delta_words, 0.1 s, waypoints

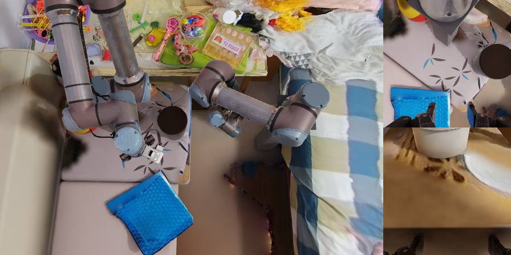R 141 1815 652, 3 79 61, 100 -1 -3, 88. L -200 1182 223, -4 100 8, 82 -1 58, 48. Camera 2004, 0 97 26, 100 0 0

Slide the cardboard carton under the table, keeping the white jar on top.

R left 3 up 2 away 24 tipaway 0 L right 0 tipaway 0 open 1
